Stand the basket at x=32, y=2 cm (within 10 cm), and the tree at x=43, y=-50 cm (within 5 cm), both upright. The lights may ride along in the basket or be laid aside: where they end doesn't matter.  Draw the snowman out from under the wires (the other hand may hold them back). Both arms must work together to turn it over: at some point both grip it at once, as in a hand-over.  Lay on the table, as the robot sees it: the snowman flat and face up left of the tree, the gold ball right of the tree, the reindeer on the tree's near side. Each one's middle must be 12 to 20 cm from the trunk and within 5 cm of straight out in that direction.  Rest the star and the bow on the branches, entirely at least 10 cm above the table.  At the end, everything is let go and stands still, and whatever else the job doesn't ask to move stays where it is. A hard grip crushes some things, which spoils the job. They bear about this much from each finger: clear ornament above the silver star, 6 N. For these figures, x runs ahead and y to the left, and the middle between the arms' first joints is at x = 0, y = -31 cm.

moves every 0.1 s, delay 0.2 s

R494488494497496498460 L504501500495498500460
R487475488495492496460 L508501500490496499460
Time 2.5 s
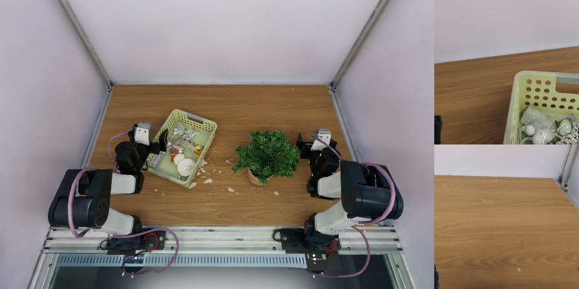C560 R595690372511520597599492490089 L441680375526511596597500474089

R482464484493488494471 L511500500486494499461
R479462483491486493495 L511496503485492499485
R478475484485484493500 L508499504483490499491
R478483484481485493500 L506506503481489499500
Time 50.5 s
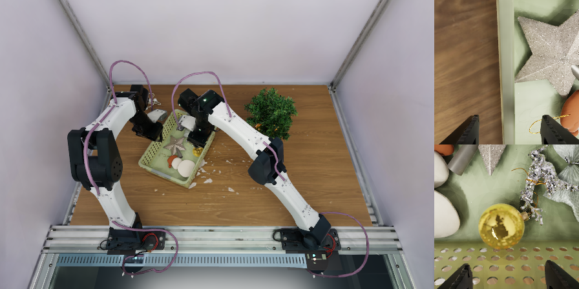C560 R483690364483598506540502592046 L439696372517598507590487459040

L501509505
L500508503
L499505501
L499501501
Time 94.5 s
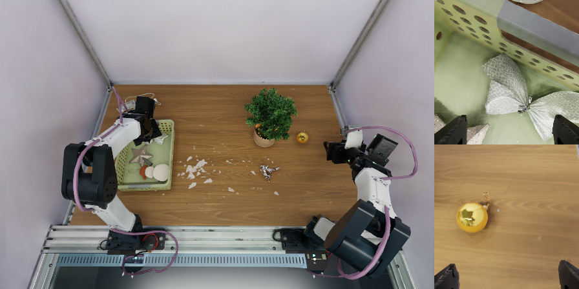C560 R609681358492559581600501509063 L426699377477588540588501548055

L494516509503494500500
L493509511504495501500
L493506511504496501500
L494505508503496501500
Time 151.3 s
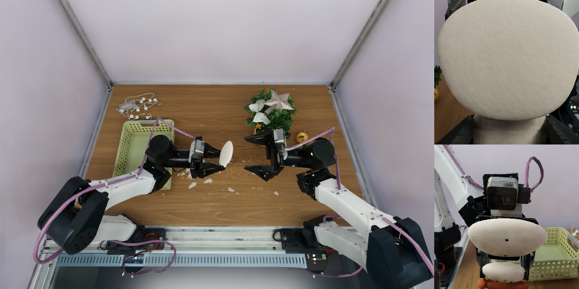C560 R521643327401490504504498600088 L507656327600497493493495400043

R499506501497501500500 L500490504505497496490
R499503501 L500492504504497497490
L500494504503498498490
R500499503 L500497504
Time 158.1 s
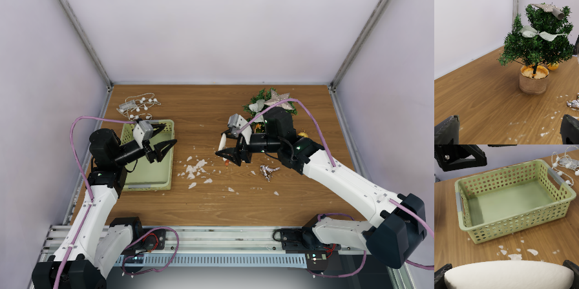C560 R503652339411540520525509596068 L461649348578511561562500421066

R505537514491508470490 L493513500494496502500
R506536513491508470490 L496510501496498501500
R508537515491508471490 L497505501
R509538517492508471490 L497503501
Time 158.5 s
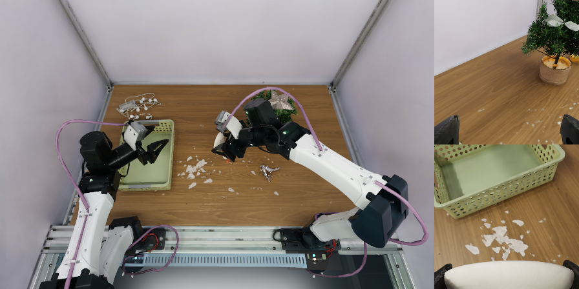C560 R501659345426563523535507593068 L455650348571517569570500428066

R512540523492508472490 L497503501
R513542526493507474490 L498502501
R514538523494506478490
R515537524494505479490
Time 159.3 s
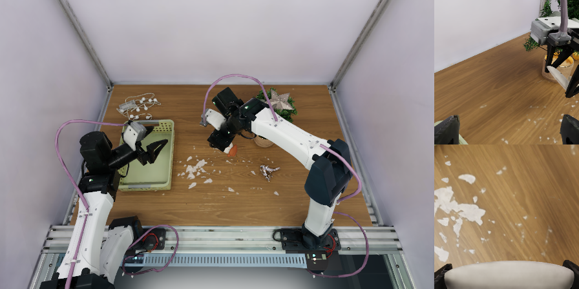C560 R500677361464591522550499587068 L454651348570518570571500429066

R519537530493505480490
R518537530493506479490
R520538527493506478490
R521536522492506478490
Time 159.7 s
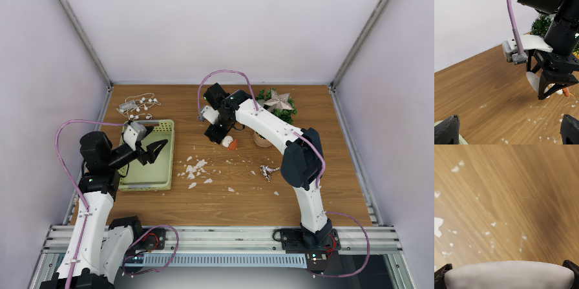C560 R500686371478595521554494584068 L454651348570518570571500429066

R523536515492504482490
R524534509492503486490
R525530504492503490490
R521521503493502493490
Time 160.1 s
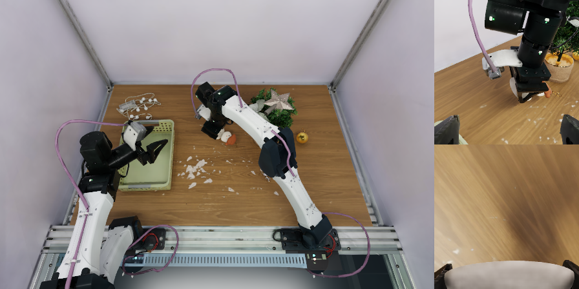C560 R499696382493598520556487582068 L454651348570518570571500429066

R516518504495501495490
R513517502495500495490
R513517500495500495490
R512517500495500496490
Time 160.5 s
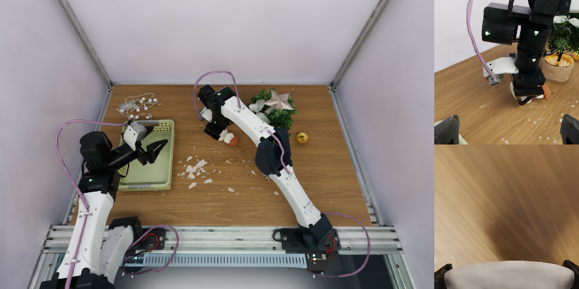C560 R503703384499599516557487581068 L454651348570518570571500429066

R514517499495500496490
R513516500496500496490
R513517501496500496490
R512518501496499496490
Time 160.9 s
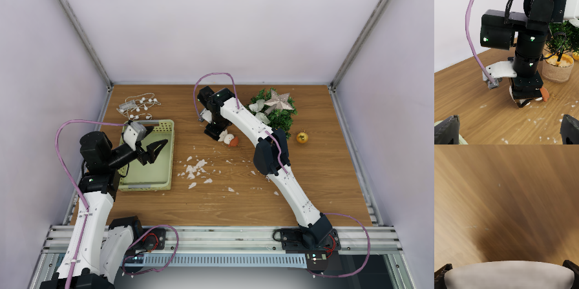C560 R503706385500599515558488581068 L454651348570518570571500429066

R511517501496499496490
R511513501496499497490
R510508501497499498490
R511505500497500498490
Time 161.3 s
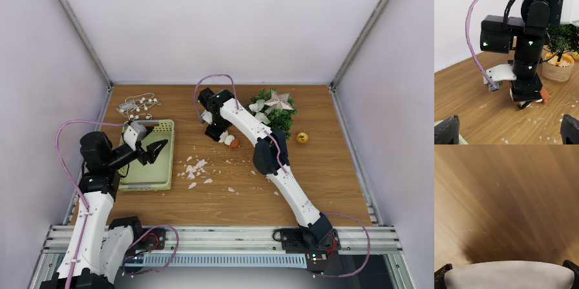C560 R503709385502599514557488581068 L454651348570518570571500429066

R511505499497500498490
R510505499497500498490
R509505498497500498490
R508505497497499498490
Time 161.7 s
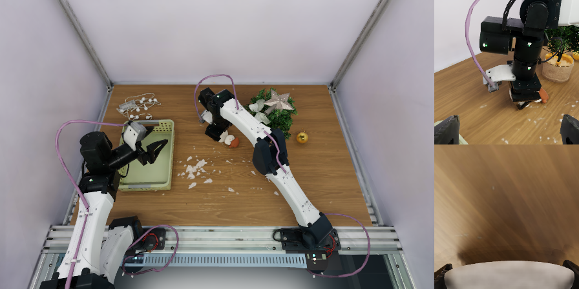C560 R504709386502599514557488581068 L454651348570518570571500429066

R505505495497499498490
R502504494498499498490
R500502496
R500501497
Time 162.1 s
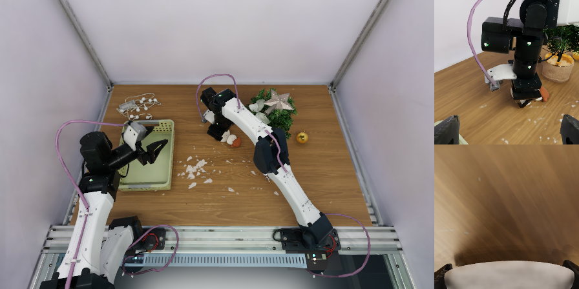C560 R506710387503599513557488581068 L454651348570518570571500429066

R499499498
R499498499
R498498500
R498498500
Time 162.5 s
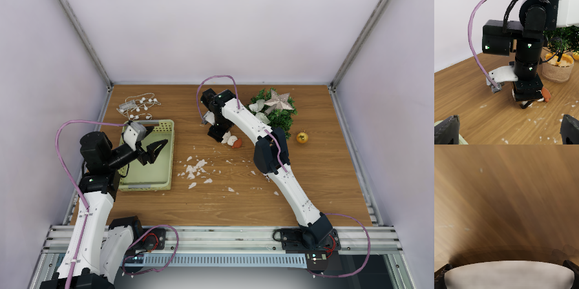C560 R507711386504599511557489582068 L454651348570518570571500429066

R499498501
R499498501
R500498501
R499498501
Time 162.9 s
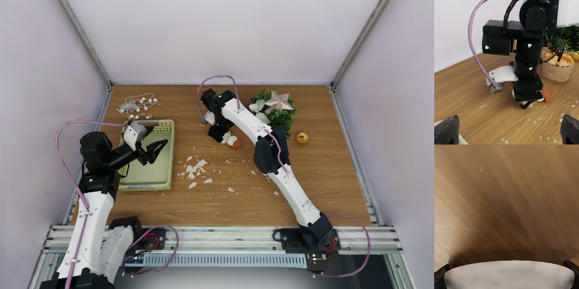C560 R507711386504599511557489582068 L454651348570518570571500429066

R499498501
R500498501
R500498501
R500498501
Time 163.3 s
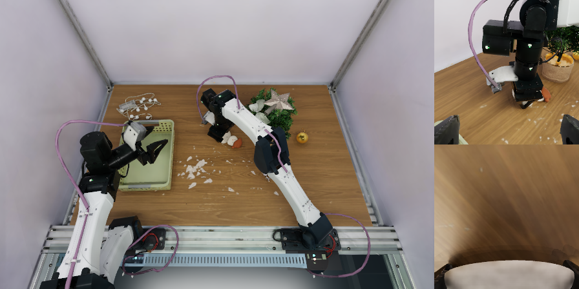C560 R507711386504599511557489582068 L454651348570518570571500429066

R499498501
R499498501500500500522
R499498501500500500522
R500498501500500500518
R500501501
R501505499
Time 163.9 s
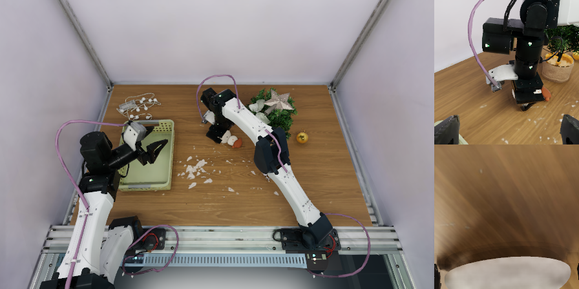C560 R506710386503599512557488581088 L454651348570518570571500429066

R500504500
R500484494501500501500
R500462488503500502500
R500448471506500504500
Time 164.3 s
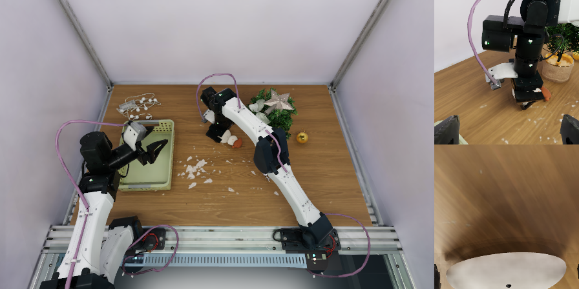C560 R506709386503599512557488581088 L454651348570518570571500429066

R497431460511500508500
R494438468511500509500
R486437471516501512500
R487448471516502512500
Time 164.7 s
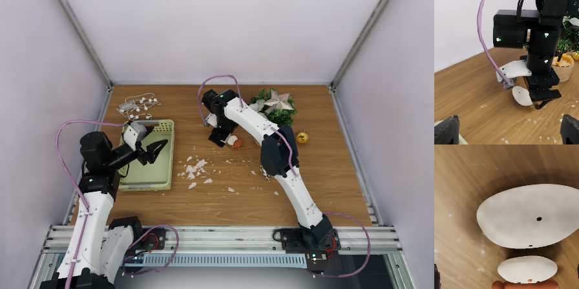C560 R510701375506599510556489582088 L454651348570518570571500429066

R496473473509503507500
R496479486507503506500
R492484502507503507500
R496493505505503504500
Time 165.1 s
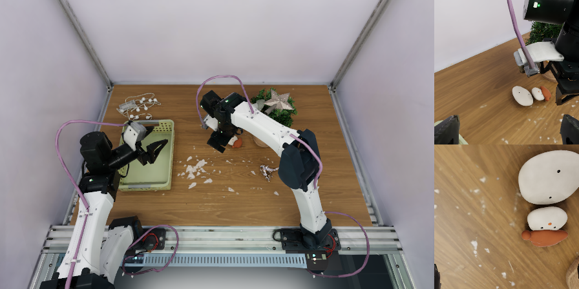C560 R508688365500598519555485582088 L454651348570518570571500429066

R498495504504502503500
R499495503503502503500
R500495502503501503500
R500493501503501502500
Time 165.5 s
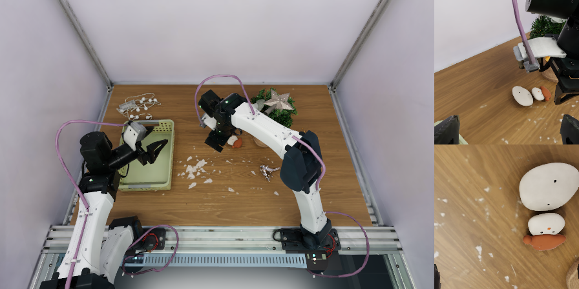C560 R506686365496597523557483581088 L454651348570518570571500429066

R500492501502500502500
R499493501
R499498501
hold
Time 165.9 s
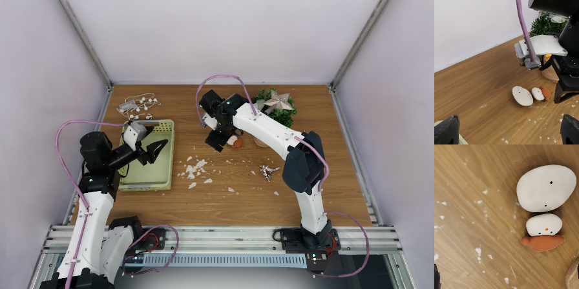C560 R506685365495597525558483580088 L454651348570518570571500429066

hold
hold
hold
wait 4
R501502499
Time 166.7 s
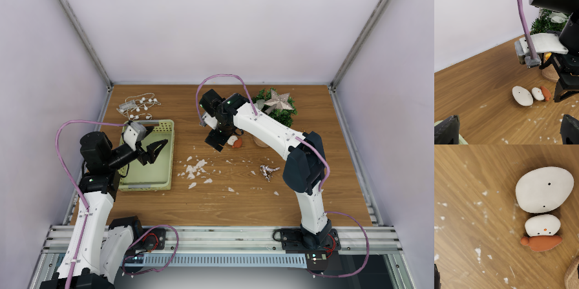C560 R506684366494596526558482580088 L454651348570518570571500429066

R501503499
R501503499
R501503499
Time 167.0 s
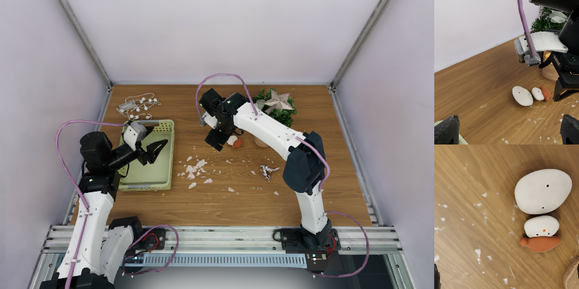C560 R505684366494596526558482579088 L454651348570518570571500429066

done
